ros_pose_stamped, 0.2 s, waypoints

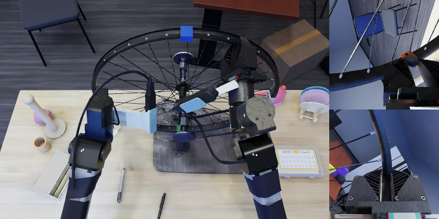R 458 -150 631, 95 2 30, -26 -41 87, 17. L 445 222 390, 86 19 -47, -48 1 -87, 28. Camera 7 1 1117, 48 3 -88, 2 -100 -3
right_pose: {position: {x: 0.4581, y: -0.1503, z: 0.6309}, orientation: {x: 0.493, y: 0.329, z: 0.681, w: 0.431}}
right_gripper: {position: 0.0175}
left_pose: {position: {x: 0.4445, y: 0.2217, z: 0.3900}, orientation: {x: -0.638, y: 0.575, z: -0.299, w: 0.417}}
left_gripper: {position: 0.0282}

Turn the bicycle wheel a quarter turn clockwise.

right_pose: {position: {x: 0.4588, y: -0.1540, z: 0.6302}, orientation: {x: 0.499, y: 0.320, z: 0.682, w: 0.429}}
right_gripper: {position: 0.0138}
left_pose: {position: {x: 0.4459, y: 0.2267, z: 0.4040}, orientation: {x: -0.615, y: 0.565, z: -0.329, w: 0.441}}
left_gripper: {position: 0.0221}
